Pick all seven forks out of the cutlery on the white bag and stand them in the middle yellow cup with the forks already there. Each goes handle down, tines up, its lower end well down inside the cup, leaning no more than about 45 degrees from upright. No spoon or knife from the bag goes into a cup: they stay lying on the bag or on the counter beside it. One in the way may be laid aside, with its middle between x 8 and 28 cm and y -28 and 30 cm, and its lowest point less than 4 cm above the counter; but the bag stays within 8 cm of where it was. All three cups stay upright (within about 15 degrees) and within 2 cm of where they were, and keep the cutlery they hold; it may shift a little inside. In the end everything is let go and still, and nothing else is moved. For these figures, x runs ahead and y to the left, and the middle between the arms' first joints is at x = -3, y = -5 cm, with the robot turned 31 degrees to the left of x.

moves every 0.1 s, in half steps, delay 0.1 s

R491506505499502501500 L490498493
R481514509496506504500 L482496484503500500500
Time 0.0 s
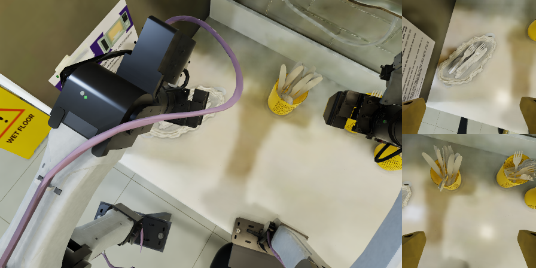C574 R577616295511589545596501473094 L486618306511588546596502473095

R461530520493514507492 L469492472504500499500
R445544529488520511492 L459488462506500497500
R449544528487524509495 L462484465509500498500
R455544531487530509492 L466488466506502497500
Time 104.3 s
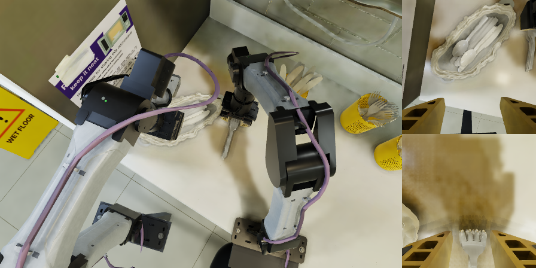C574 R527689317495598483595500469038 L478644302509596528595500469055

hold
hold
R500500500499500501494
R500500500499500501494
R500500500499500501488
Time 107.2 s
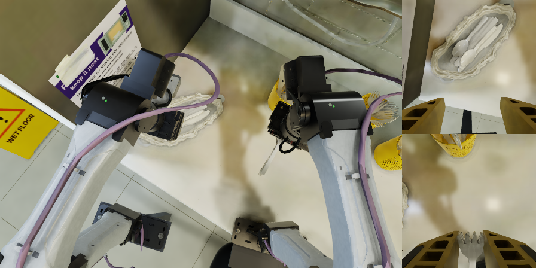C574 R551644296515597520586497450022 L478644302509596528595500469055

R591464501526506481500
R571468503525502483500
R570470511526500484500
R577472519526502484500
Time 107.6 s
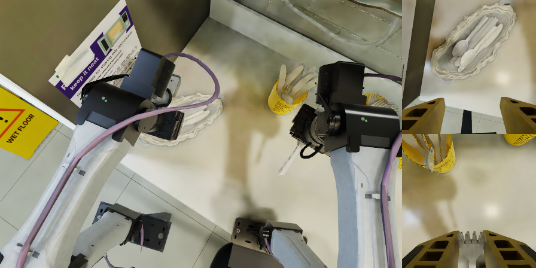C574 R563641294521594525584496445022 L478644302509596528595500469055

R591472522529504481500
R567474522526500484500
R564472528529498484500
R571468530530500483500
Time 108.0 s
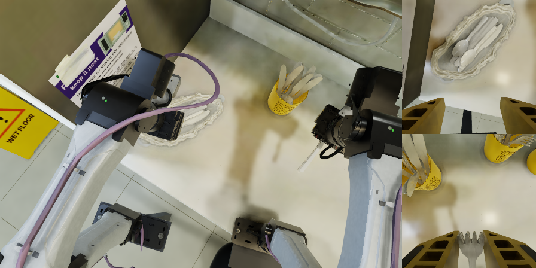C574 R575639295527591530581495441022 L478644302509596528595500469055

R586466532533502483500
R570468528529500484500
R568468532529498484500
R569470534529498484500
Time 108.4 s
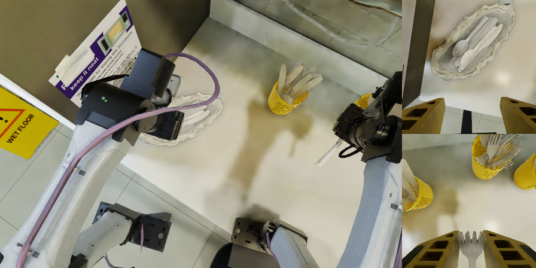C574 R587637296533587537578497438022 L478644302509596528595500469055

R574472533529500484500
R565476529526502484500
R553476530523500484500
R546476529522498485500
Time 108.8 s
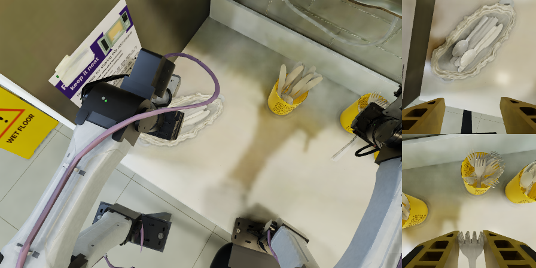C574 R596636298537582543577499436022 L478644302509596528595500469055

R546476526520500487500
R540478523518500487500
R534478523516500488500
R530476521516500488500
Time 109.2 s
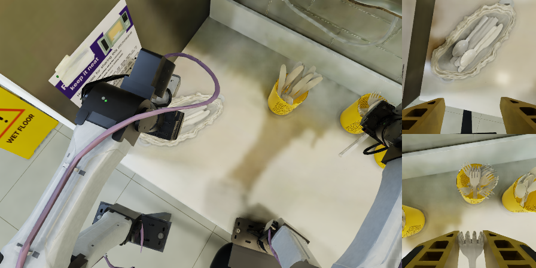C574 R602635299539580546576500435022 L478644302509596528595500469055

R530476518516500488500
R530474518516500488500
R530474518516500488500
R525476518515500489500
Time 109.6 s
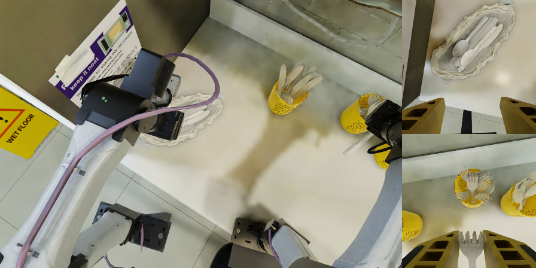C574 R605635300540578547576500435022 L478644302509596528595500469055

R521476516515500489500
R515474516515500489500
R514474515513500491500
R512476513513500491500
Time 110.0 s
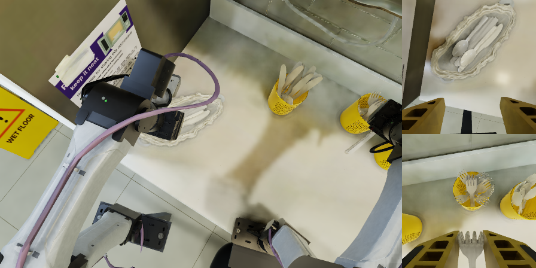C574 R606635300540578548576501435023 L478644302509596528595500469055

R514476512512500489500
R512478510510500491500
R508484506507500493500
R503488503506500495500
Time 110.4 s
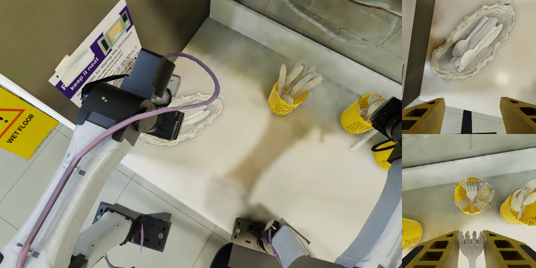C574 R607633302542575551576501435023 L478644302509596528595500469055

R500492500
R499494499
R499496499
hold
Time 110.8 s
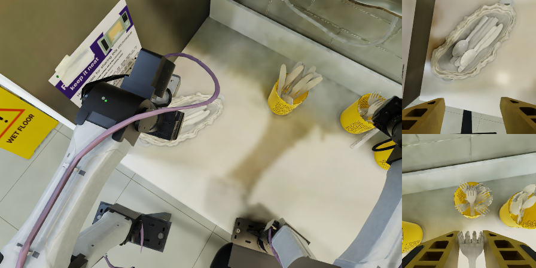C574 R608632302544573552576501435023 L478644302509596528595500469055

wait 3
R503496506503500497500
R508490512509500492500
R520476528520502484500
R531464542531502474500
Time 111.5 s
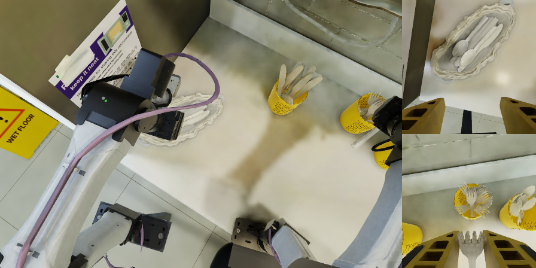C574 R608632303545571554576501435023 L478644302509596528595500469055

R540450553538504468500
R544440560545504464500
R544434563547504462500
R543428561547506462500
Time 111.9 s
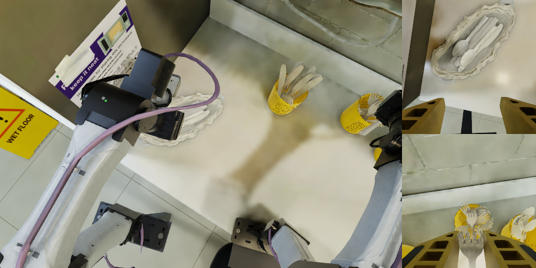C574 R613629309553556563576500435023 L478644302509596528595500469055

R538438552539506469500
R532454544531506477500
R527482535519504488500
R523504531510504496500
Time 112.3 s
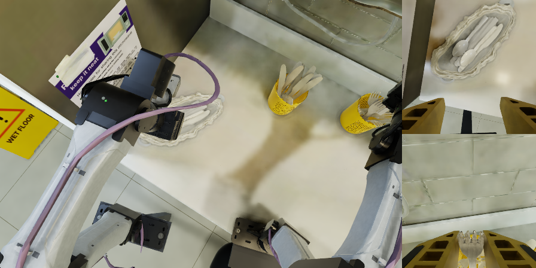C574 R617622315561536571576500435023 L478644302509596528595500469055

R516518523506504500500
R511528517
R507534513
R505538512
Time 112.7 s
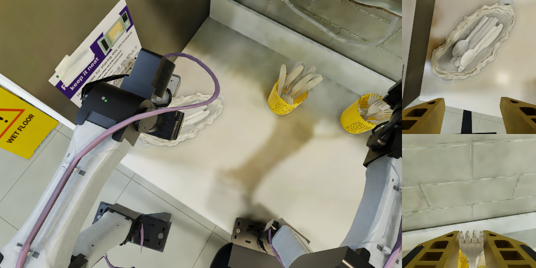C574 R619623317562533571575500434023 L478644302509596528595500469055

R507548510
R505556512
R505566512
R505568512
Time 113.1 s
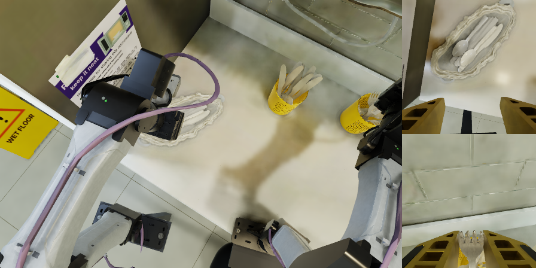C574 R619631317562534571575500434023 L478644302509596528595500469055

R505570509
R505564509507502499500
R507542510507502499500
R507530510509502498500
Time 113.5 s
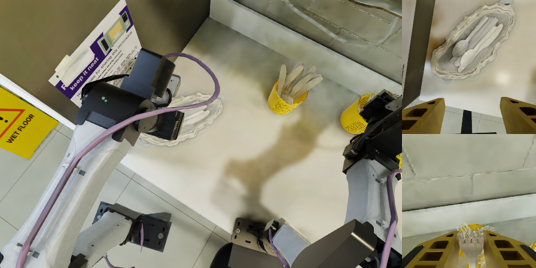C574 R618644316561536570575500434023 L478644302509596528595500469055

R507522510509502498500
R505528509507502499500
R505534509
R504528507
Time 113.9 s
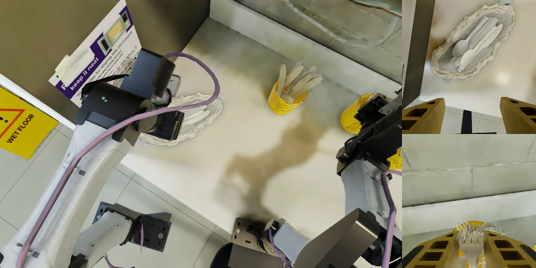C574 R618648317562534571575500434023 L478644302509596528595500469055

R504522507
R504520507
R504522507
R503528506
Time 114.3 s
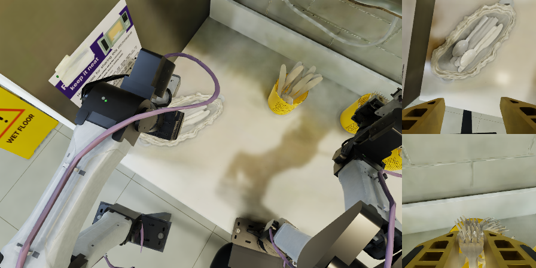C574 R619651317562533571575500434023 L478644302509596528595500469055

R503526506
R503520506
R503512506
R503510506
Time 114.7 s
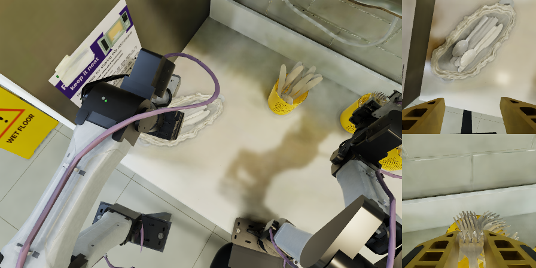C574 R619653317562533571575500434023 L478644302509596528595500469055

R503512506
R501512504
R501508501
hold
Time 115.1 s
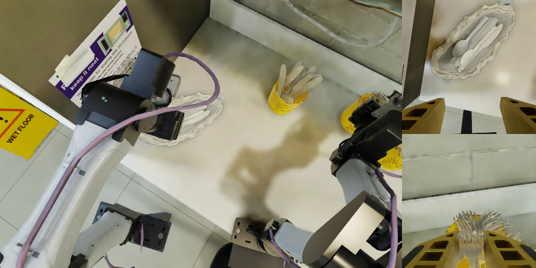C574 R619654317562533571575501434023 L478644302509596528595500469055

hold
hold
hold
hold
R500502500500500500518
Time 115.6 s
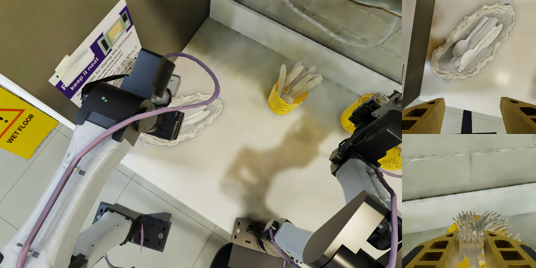C574 R619654317562533571575502434023 L478644302509596528595500469055

R500500500500500500518
R500500500500500500512
hold
R496494496497500503500
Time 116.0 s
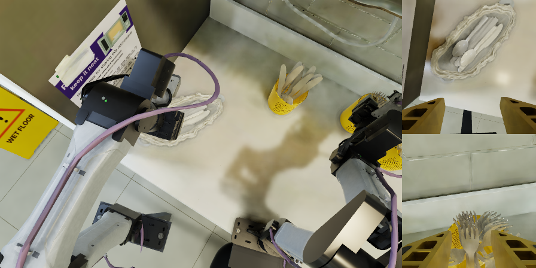C574 R619654317562533571575502434040 L478644302509596528595500469055

R493486493494500505500
R484464482488500511500
R476436474484500515500
R466406460479500519518
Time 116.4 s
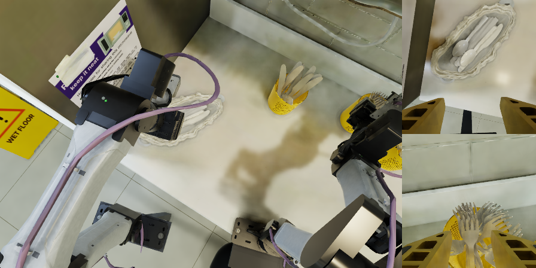C574 R618654316561539569575502433040 L478644302509596528595500469055

R454404447471498524518
R447434437465498530522
R442466431460498534513
R447498440463498531511
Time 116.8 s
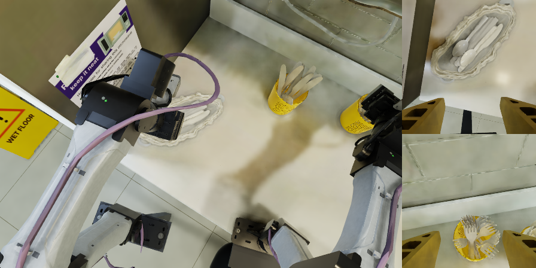C574 R614635311558546567575502433066 L478644302509596528595500469055

R455508449469498528505
R467510465479498519500
R478500476488498511500
R485490484497498506500
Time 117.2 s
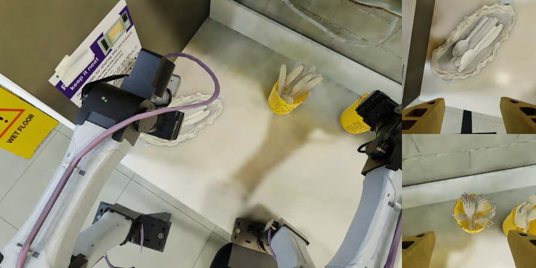C574 R609636305552562559574501433074 L478644302509596528595500469055

R489482491
R492476494
R493474495
R496476496
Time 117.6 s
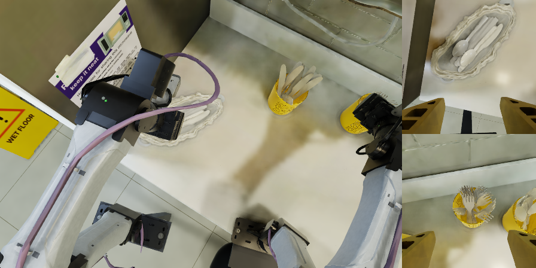C574 R608637304551564557574501433074 L478644302509596528595500469055

R497480497
R499492499
hold
hold
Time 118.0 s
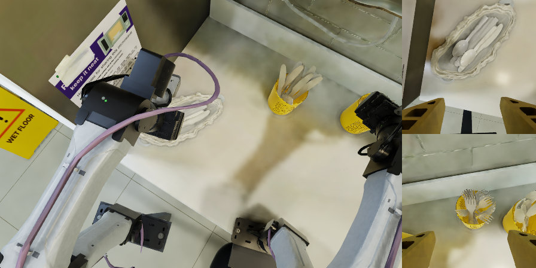C574 R607634304551563559575502434074 L478644302509596528595500469055

hold
hold
hold
hold
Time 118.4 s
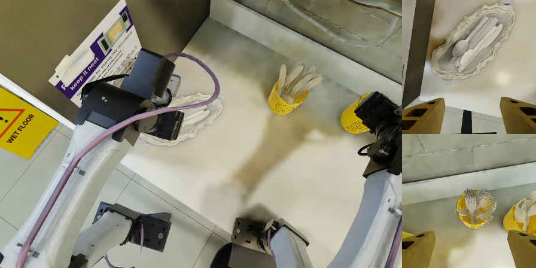C574 R607634304550563559575502434074 L478644302509596528595500469055

hold
hold
hold
hold
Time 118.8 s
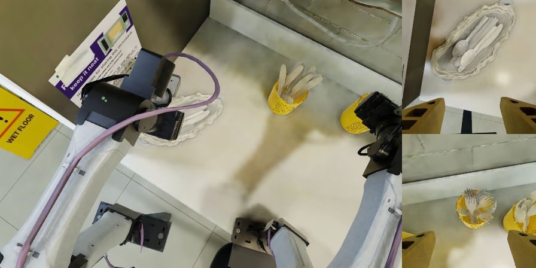C574 R607634304550563559575502434074 L478644302509596528595500469055

hold
hold
hold
hold
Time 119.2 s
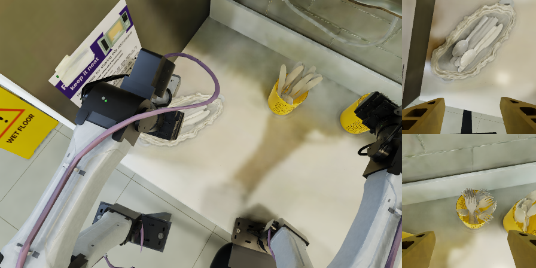C574 R607634304550563559575502434074 L478644302509596528595500469055

done
